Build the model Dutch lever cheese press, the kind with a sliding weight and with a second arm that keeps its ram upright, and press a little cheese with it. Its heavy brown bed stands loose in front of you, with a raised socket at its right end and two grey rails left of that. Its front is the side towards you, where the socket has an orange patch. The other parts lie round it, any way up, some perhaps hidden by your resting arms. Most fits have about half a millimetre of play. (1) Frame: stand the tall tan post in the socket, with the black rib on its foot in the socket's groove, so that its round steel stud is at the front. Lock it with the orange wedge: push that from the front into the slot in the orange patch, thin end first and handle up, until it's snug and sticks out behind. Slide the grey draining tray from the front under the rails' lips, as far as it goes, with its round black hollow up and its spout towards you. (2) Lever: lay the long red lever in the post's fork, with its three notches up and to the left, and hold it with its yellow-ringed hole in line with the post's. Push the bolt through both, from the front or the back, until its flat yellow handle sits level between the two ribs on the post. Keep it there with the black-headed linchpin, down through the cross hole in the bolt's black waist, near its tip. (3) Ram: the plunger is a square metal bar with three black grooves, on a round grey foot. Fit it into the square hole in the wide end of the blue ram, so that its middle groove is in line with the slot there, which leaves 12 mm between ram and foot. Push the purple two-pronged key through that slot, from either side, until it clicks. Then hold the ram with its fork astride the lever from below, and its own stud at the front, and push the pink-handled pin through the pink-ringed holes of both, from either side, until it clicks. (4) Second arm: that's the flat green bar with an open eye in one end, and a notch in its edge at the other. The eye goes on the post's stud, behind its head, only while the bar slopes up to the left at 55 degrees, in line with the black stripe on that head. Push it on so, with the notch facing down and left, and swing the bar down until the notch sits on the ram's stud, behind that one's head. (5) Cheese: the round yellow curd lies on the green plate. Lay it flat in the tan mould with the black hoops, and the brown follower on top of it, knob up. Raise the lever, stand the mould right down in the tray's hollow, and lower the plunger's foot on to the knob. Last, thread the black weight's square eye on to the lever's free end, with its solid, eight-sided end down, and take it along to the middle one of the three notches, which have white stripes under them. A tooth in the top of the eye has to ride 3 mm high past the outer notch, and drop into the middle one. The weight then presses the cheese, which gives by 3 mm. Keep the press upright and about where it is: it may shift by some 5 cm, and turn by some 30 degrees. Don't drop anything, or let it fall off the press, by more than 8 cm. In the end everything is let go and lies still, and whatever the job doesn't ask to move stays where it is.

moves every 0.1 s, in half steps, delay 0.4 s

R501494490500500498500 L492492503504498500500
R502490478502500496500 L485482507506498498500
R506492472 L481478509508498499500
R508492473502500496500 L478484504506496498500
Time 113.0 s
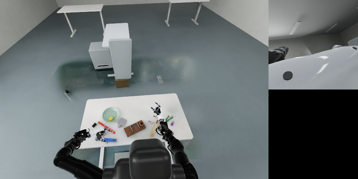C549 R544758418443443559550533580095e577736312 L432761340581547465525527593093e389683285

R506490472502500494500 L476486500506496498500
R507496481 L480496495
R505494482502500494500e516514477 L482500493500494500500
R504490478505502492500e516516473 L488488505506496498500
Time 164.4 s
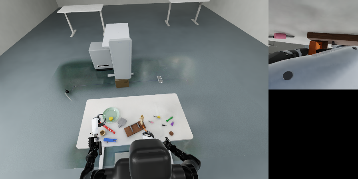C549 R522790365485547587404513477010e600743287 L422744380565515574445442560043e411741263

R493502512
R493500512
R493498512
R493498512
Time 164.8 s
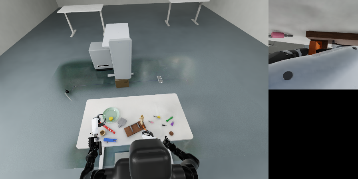C549 R521790367485547587404513477010e598743288 L422744380565515574445442560043e411741263

R493498512
R498500506
hold
hold
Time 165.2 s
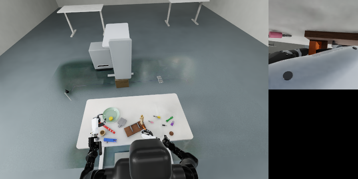C549 R520790369485547587404513477010e597743290 L422744380565515574445442560043e411741263

hold
R498500506
R493500512
R491498515
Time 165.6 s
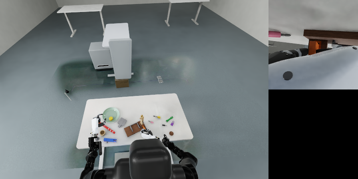C549 R519790370485547587404513477010e596743291 L422744380565515574445442560043e411741263

R493498516
R493500514
R493500514
R495500510
R495500508
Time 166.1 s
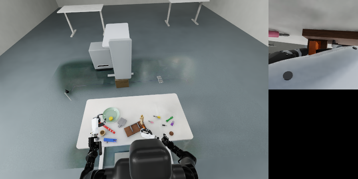C549 R518790372485547587404513477010e595744292 L422744380565515574445442560043e411741263

R495500508
R495500510
R495500510
R495500510
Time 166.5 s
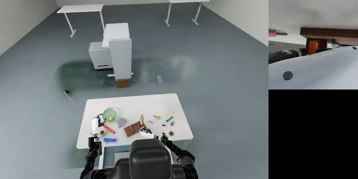C549 R517790374485547587404513477010e593744294 L422744380565515574445442560043e411741263

R495500508
R498500506
Re501494510
Re503494508
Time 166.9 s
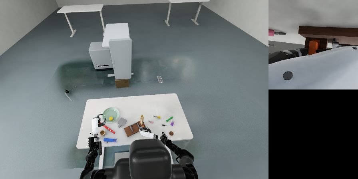C549 R516790376485547587404513477010e592744295 L422744380565515574445442560043e411741263

hold
hold
hold
R500500500500500500514
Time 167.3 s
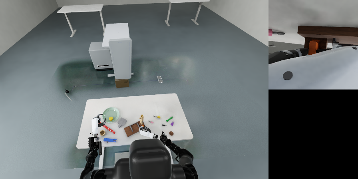C549 R516790377485547587404512477010e591743296 L422744380565515574445442560043e411741263

hold
hold
R500500500500500500493
R500500500500500500493
hold
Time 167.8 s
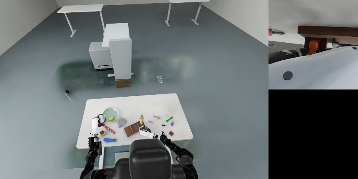C549 R516790377485547587404513476012e591743297 L422744380565515574445442560043e411741263

hold
hold
hold
R500500500500500500509
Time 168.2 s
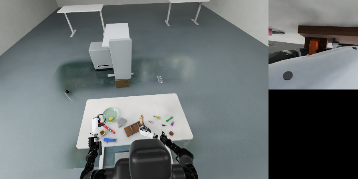C549 R516790377485547587404513476012e591743297 L422744380565515574445442560043e411741263

R500500500500500500509
hold
hold
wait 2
R500500500500500500516
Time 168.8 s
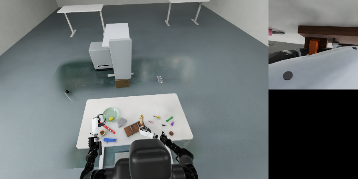C549 R516790377485547587404513476013e591743297 L422744380565515574445442560043e411741263

R500500500500500500516
R500500500500500500509
hold
hold
hold
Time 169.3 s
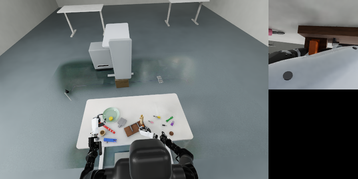C549 R516790377485547587404513476023e591743297 L422744380565515574445442560043e411741263

hold
R500498496
R503496492
R503492482
R506490474
R508488471
R508488471
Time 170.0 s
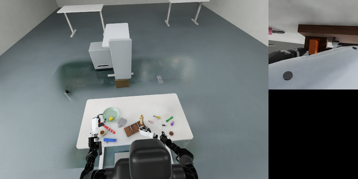C549 R516789377485547587404513476026e592743297 L422744380565515574445442560043e411741263

R529476484502506498500
R550464498506510496500
R561466515508512497500
R560472527506512496500
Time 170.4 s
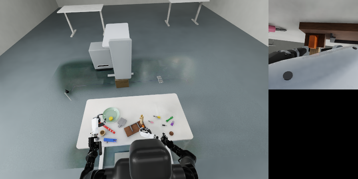C549 R516787372485547587404513476026e596742293 L422744380565515574445442560043e411741263

R560472533506512494500
R537484519504508496500
R535484521506508496500
R546478529506510496500
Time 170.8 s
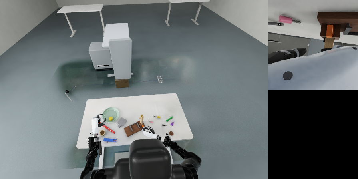C549 R524780372491544590403515483026e602740290 L422744380565515574445442560043e411741263

R557472538508512497500
R536482525506508496500
R536482527506508496500
R546478533506510496500
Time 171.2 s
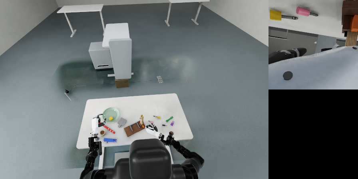C549 R534775379499540592402518491026e605737289 L422744380565515574445442560043e411741263

R557472542508512495500
R536482527506508496500
R536482529506508498500
R545478535506510496500
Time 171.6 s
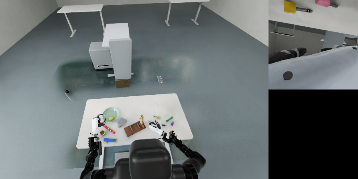C549 R543771385506535593402521499026e607735289 L422744380565515574445442560043e411741263

R555472542508512495500
R534482529506508496500
R534482529506508498500
R543478537506510496500
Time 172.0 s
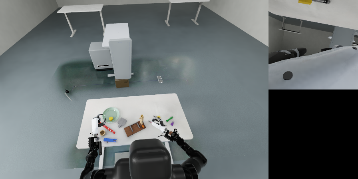C549 R552767391513530594403523507026e609733291 L422744380565515574445442560043e411741263

R553474544508512497500
R534482529506508496500e494502506
R532482526504508496500
R536486529504508498500
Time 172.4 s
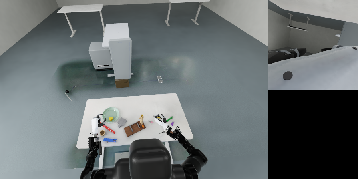C549 R561763398521526594404524514027e609732292 L422744380565515574445442560043e411741263

R538482533506508498500
R528484528506506498500
R520486522504506498500
R517490517
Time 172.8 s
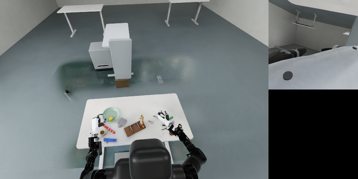C549 R569759405528521594406526522027e608731294 L422744380565515574445442560043e411741263

R515492515502504498500
R511494513
R507494509502502500500
R507494509
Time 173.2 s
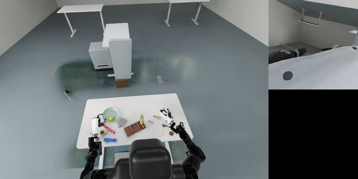C549 R575756410533517593408526528027e607730297 L422744380565515574445442560043e411741263

R507496509502502498500
R507494509
R506496506
R502498504
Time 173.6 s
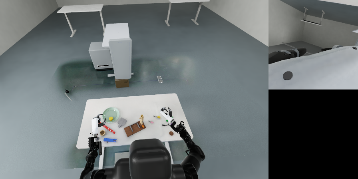C549 R578755412535516592408527530027e607730298 L422744380565515574445442560043e411741263

hold
hold
hold
L506496504502502498500e500500506
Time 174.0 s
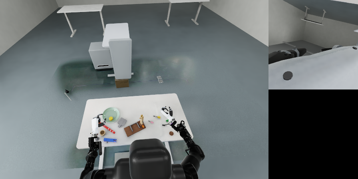C549 R580754414536515592409527531027e606729299 L422744380565515574445442560043e411741263

L519484513502506494500e499498516
L540466529505510492500e496494530
L561446541507514488500e493490546
L577428548509516487500e492484560
L592414551509520487500e491476572
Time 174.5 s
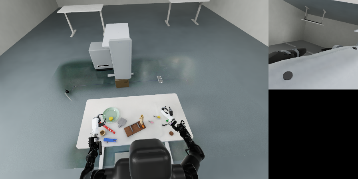C549 R580754414536515592409527531027e606729299 L423744381566514574445442560043e411741264

L604404552509524487500e492466580
L613398547507528486500e494456586
L619398541503528490500e493446588
L622400533500528494500e497436588
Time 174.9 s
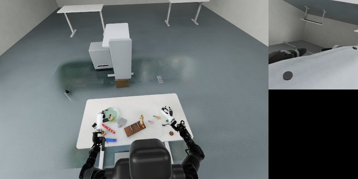C549 R580754414536515592409527531027e606729299 L437735388575506566446446565043e410739273

L619404523498526498500e500426584
L611414516496524502500e502416578
L597422511496520506500e503408570
L581432510493516510500e506402561
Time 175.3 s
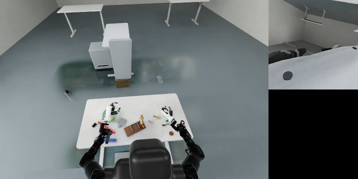C549 R580754414536515592409527531027e606729299 L461719396586498550455451575043e409730290

L566442507491512513500e508400551
L548450508491506515500e509400539
L529454508493500518500e510402529
L515458511495496518500e511406519
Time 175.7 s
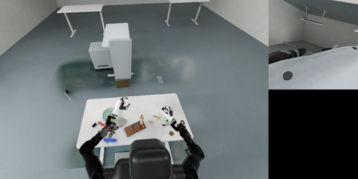C549 R580754414536515592409527531027e606729299 L483707399594503535469458585043e409713304

L501460512495494516500e509414509
L491462511495492514500e508424503
L485466511495492510500e506434498
L483470509497492508500e506448496
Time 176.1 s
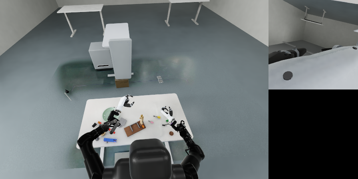C549 R580754414536515592409527531027e606729299 L492703401593518531477464590043e411695312

L485474507500492506500e504462494
L492482503e502476496
L498490502e500490498
L500494500
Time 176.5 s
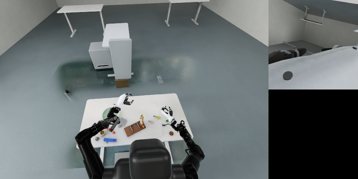C549 R580754414536515592409527531027e606729299 L490700403590527534475468591043e413681313

hold
hold
hold
L498514502496498502500e502500502
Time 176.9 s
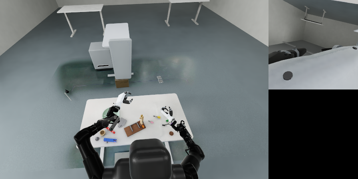C549 R580754414536515592409527531027e606729299 L488697404588530537473467591043e413676312

L496554504486496503500e510502507
L496608504470490504500e521508516
L492652497460486505500e532514522
L483690487451482508500e542518527
L470706472447478514500e550522528
L457710455447474518500e554526528
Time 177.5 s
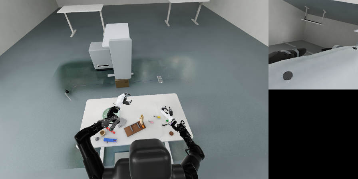C549 R580754414536515592409527531027e606729299 L487705404586534538470474592043e415677313

L444700442448472520500e558528526
L433680433452470525500e560528523
L425652430460470527500e561528519
L425622432468474526500e557526514
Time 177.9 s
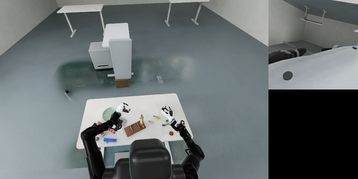C549 R580754414536515592409527531027e606729299 L479745401576554535455505589043e423680318

L432592441476476524500e551524512
L443564456482480521500e544522507
L460544467487486515500e534516505
L479524480493494510500e522510502
